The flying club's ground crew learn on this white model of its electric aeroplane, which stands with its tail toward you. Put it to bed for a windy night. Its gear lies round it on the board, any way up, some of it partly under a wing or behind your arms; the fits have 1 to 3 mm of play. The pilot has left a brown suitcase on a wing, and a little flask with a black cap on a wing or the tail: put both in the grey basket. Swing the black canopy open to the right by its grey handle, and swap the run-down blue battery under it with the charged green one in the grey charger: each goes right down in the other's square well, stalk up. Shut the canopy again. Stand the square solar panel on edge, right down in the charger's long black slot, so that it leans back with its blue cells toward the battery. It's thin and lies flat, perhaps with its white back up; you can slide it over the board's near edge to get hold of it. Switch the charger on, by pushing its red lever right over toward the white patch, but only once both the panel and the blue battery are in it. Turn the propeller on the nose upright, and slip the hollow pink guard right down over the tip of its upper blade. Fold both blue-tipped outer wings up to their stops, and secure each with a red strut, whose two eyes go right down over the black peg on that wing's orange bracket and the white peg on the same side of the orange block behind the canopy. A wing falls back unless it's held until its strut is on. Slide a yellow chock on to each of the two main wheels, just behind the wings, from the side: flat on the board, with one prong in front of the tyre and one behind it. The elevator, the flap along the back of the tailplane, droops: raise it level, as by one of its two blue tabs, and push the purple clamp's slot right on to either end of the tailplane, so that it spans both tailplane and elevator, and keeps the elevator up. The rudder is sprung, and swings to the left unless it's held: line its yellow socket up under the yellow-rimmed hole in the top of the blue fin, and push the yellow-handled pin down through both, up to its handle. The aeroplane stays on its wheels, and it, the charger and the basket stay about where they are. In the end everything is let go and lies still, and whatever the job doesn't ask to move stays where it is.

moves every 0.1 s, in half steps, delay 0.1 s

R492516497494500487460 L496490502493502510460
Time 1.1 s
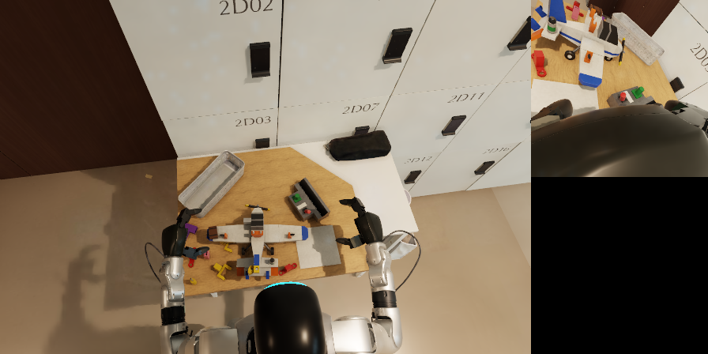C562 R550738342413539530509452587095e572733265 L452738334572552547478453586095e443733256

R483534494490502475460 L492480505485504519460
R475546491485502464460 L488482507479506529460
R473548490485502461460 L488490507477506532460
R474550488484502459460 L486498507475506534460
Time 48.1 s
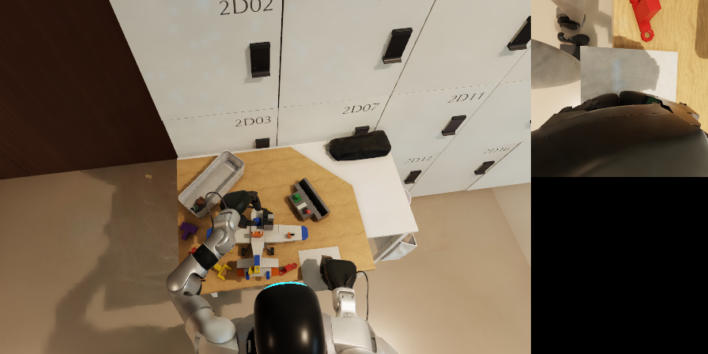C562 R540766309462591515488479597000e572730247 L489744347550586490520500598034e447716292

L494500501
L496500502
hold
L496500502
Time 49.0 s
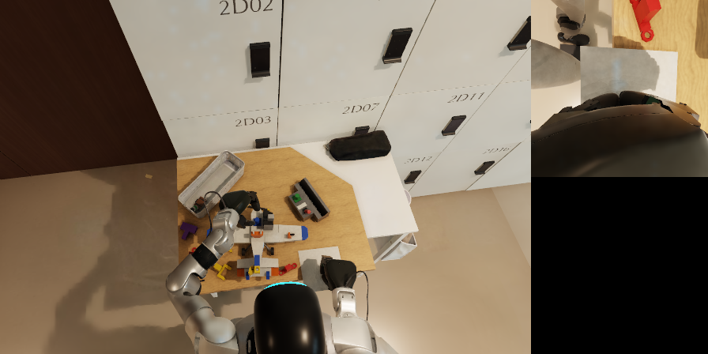C562 R540766309462591515488479597000e572730247 L488745348549587490520500598034e446716292

L508522495
L505522496
L502522497
L505522496
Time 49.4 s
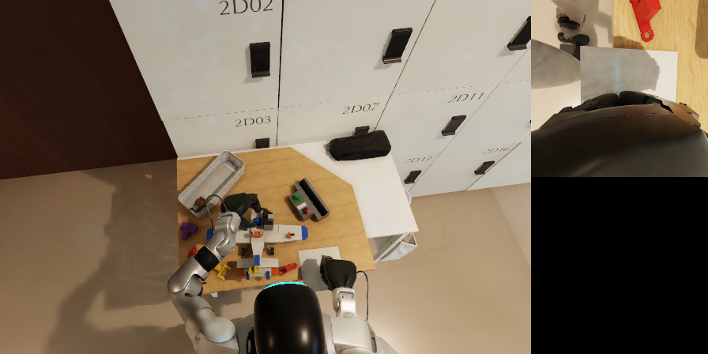C562 R540766309462591515488479597000e572730247 L489748347550586491519499598034e447718291

L505522496
L507520497
L505516496
L502510497
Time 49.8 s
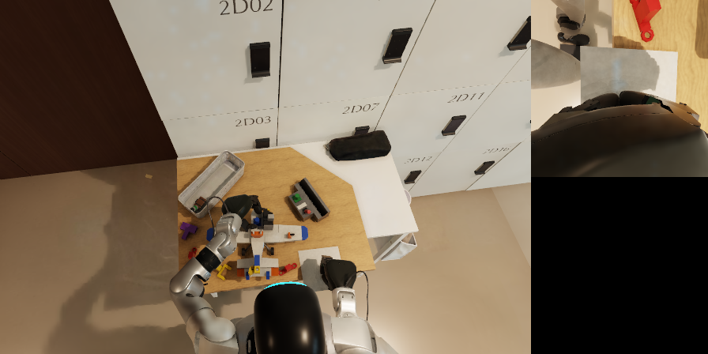C562 R540766309462591515488479597000e572730247 L490751347550586491518499598034e448719291

L502508497
L502506497
L502506497499500502464
L502506497499500502464
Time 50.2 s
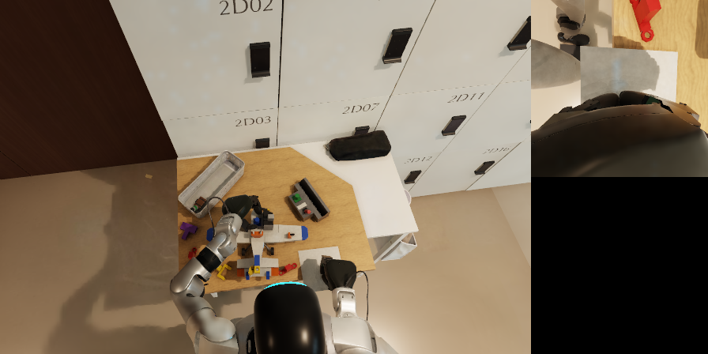C562 R540766309462591515488479597000e572730247 L490751347549586491518499598030e448719291

L502504497500500500476
L502502497498500499491
L502502497498500499491
L502502497498500499491
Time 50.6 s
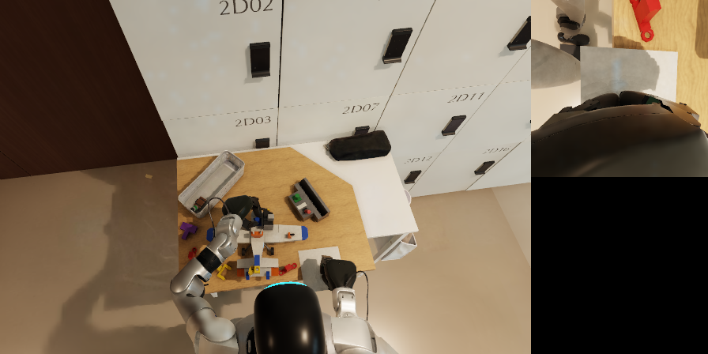C562 R540766309462591515488479597000e572730247 L490751347549587492518499598013e448720291

hold
hold
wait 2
L501480498
L501460498
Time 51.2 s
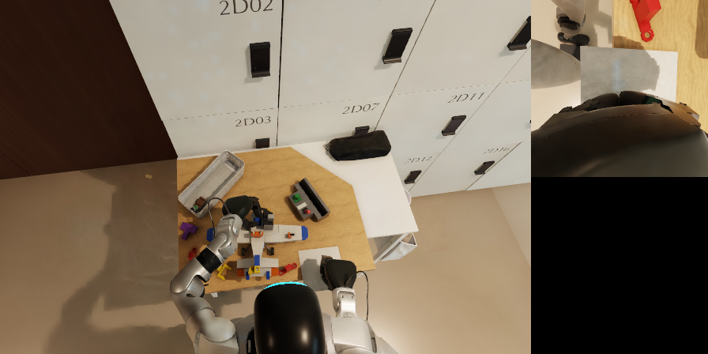C562 R540766309462591515488479597000e572730247 L490751347549587492518499598013e448719291

L498442499500504500491
L494434498501506498491
L479428491501516498491
L465420487504522501491
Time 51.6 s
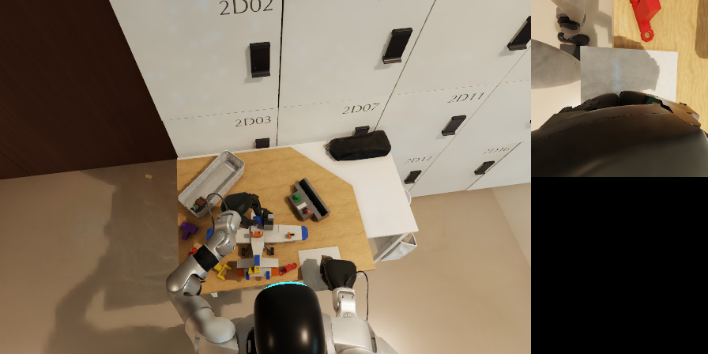C562 R540766309462591515488479597000e572730247 L489743346549586488521502598013e446715291

L453436481504534501491
L451460473506544499491
L451498476506542499491
L456522479506534499491
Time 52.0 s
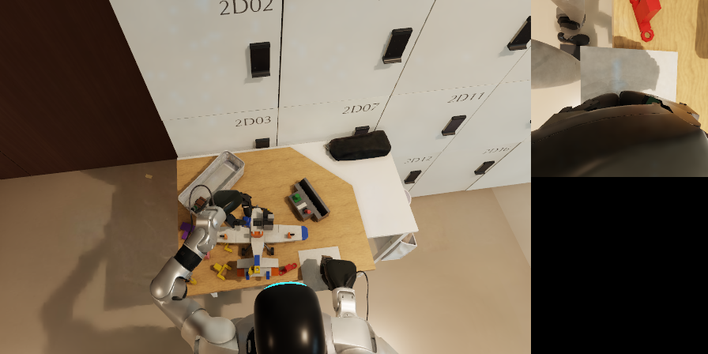C562 R540766309462591515488479597000e572730247 L481736341545587478541502591013e439710288

L467530485505526496491
L474516495506516499491
L483516501506508499491
L488520504
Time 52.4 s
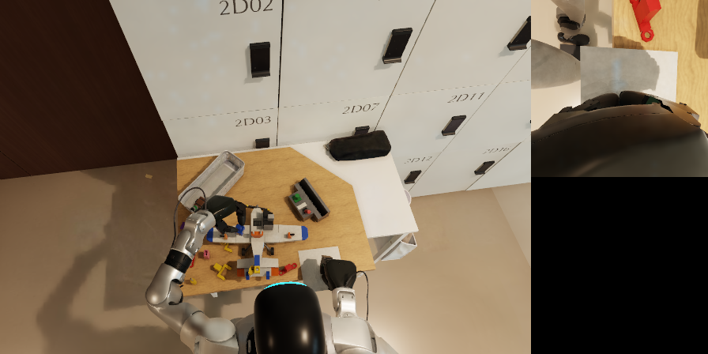C562 R540766309462591515488479597000e572730247 L476741338542586471555501584013e437711285

L488522504504500501491
L490518505
L492514505503500499491
L494510506
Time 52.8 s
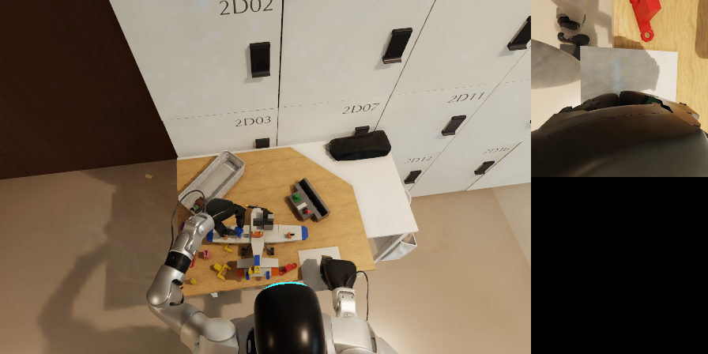C562 R540766309462591515488479597000e572730247 L475746337542586471556501583013e437713284

L494508506
L494510506
L494512506
L494508506
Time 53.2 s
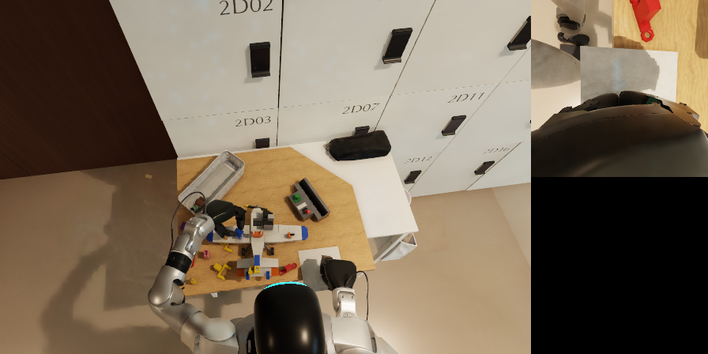C562 R540766309462591515488479597000e572730247 L475748337542586470557501582013e438714284

L493502507
L494502506
L492502505
L492502505
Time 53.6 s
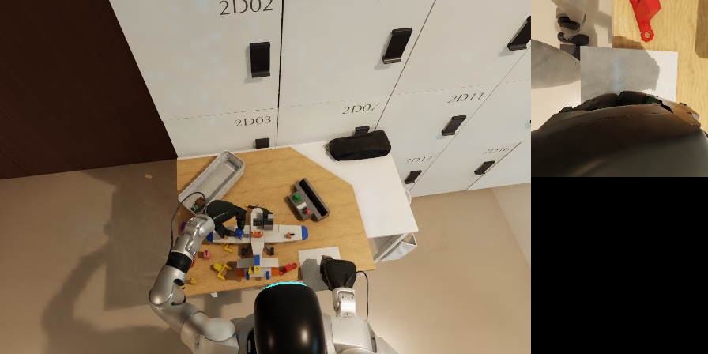C562 R540766309462591515488479597000e572730247 L476748337542586471557499582013e438714284

L492502505
L492502505
L493502503
L496502502
hold
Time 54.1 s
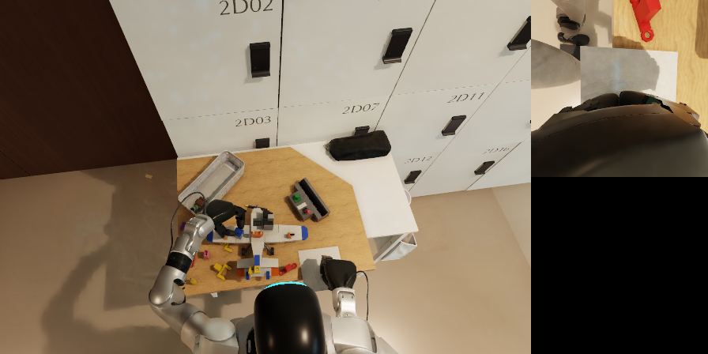C562 R540766309462591515488479597000e572730247 L475748338543586472557499582013e438714284

hold
L497500501501500503521
L497500501499500502521
L497502501499500502516
L502494501501502498510
L504492501503502499508
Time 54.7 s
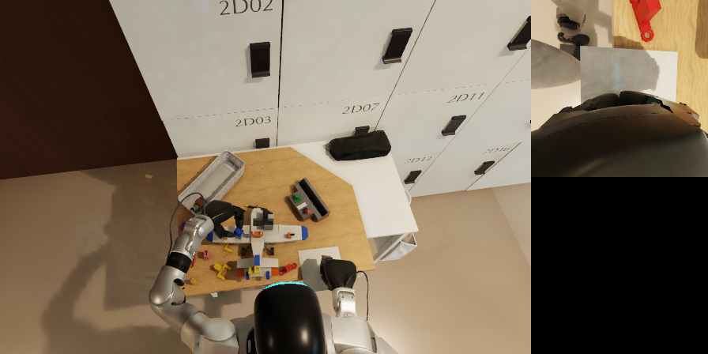C562 R540766309462591515488479597000e572730247 L474750338541587472555501583021e438714284

L504494501503502499506
L503494502501500498505
L501496503501500498505
L499496502501500498505
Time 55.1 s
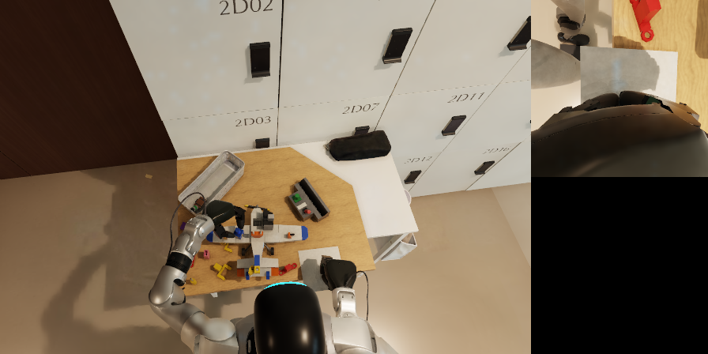C562 R540766309462591515488479597000e572730248 L475749337541587472556501583023e438714284

R495476516502494489540 L498480503501500498505
R488452530505488482540 L494462506
R482434543509482472534 L494458506
R480436542508482469522 L495464504
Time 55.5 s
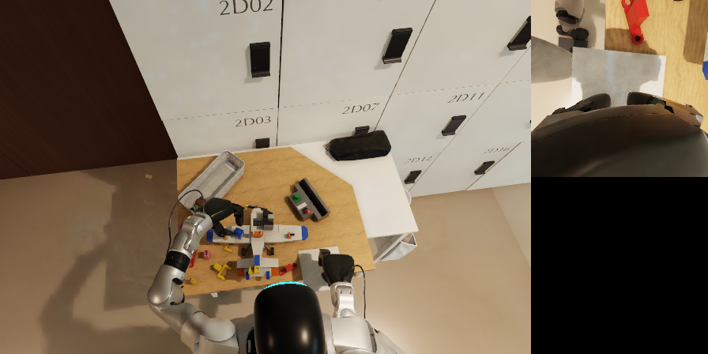C562 R539761313468593515481478596020e572731253 L474745338541587472556500583023e438713285

R485450533507486474515 L497474501499500497500
R485462538507484471510 L497486501
R481470547507482467508 L500494500
R478480560511478462506
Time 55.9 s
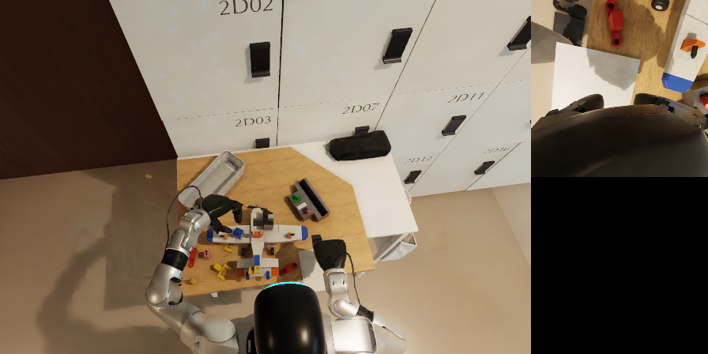C562 R535752321481597517467478592032e572732265 L473741339542586472556499583024e437711285

R479494558509478461506
R479502558507478459505
R478502560510478459505
R477506561510478459505
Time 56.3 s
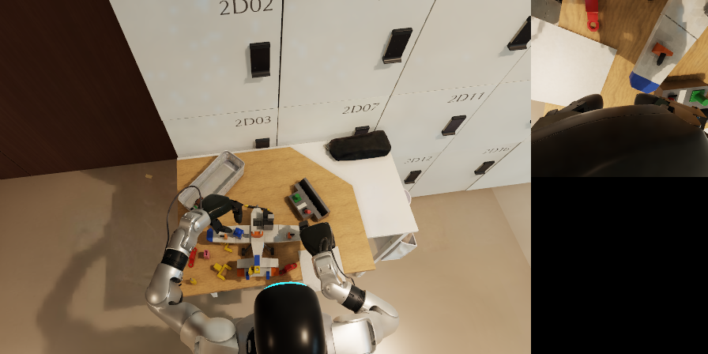C562 R530750331501598522449481584033e570731277 L473741339542586472556499583024e437711285

R478506560509478461505
R486504543507484474505
R489506538507488478500
R488504537506488480500
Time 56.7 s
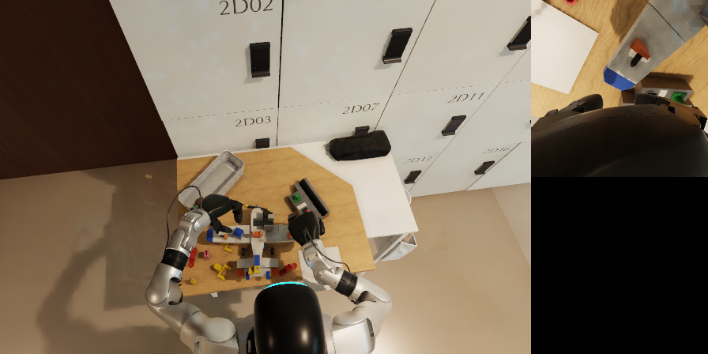C562 R526752339517595528436489576033e566730286 L473741339542586472556499583024e437711285

R486500541507488478500
R491500532506490483500
R493500526506492487500
R494496524508494488500
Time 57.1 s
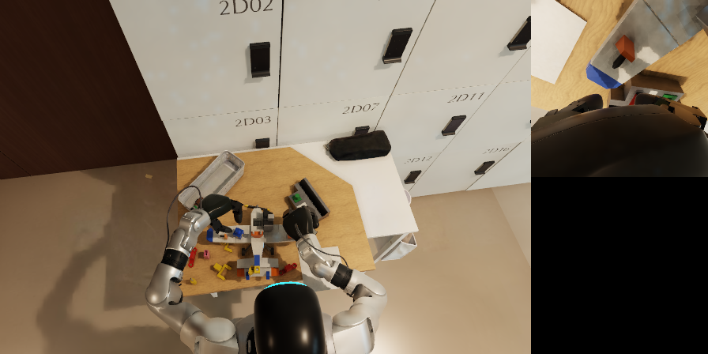C562 R524753344525592531430495571033e563729289 L473741339542586472556499583024e437711285

R493494526507494490500
R493494526507494490500
R494494524505496492500
R494494524505496492500
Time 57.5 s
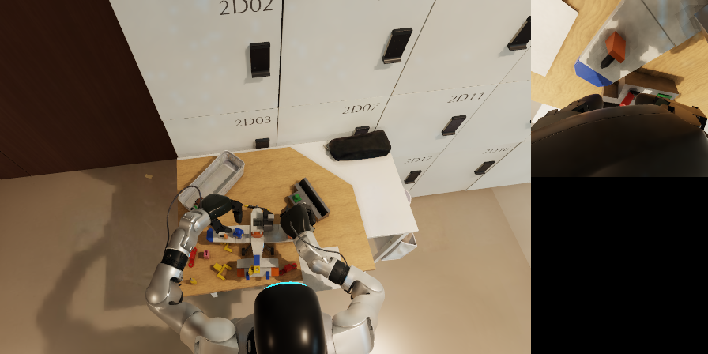C562 R523754347530589534427498568033e562728291 L473741339542586472556499583024e437711285

R497490519506498494500
R497490515507498497500
R498488511
R498488511
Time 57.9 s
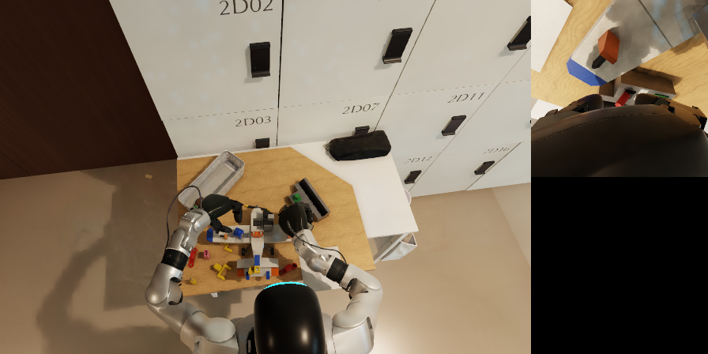C562 R523755348532588536425500566034e561728292 L473741339542586472556499583024e437711285

R499488509
R501488510
R500490507
R500492507
